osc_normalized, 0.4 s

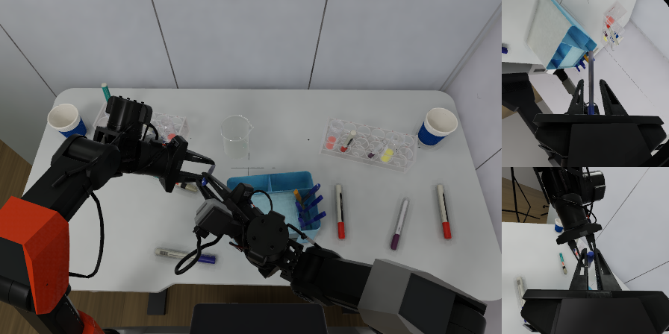R 273 84 270, 75 67 -2, 59 -65 48, 10. L 317 91 223, 11 -81 -58, 70 -35 62, 27. Camera 5 -5 853, 45 1 -89, 1 -100 -1

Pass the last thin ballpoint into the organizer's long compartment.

[0.010, -0.027, 0.000, 0.028, 0.030, -0.025, 1.00, 0.027, 0.216, 0.076, 0.144, -0.165, -0.052, 0.47]
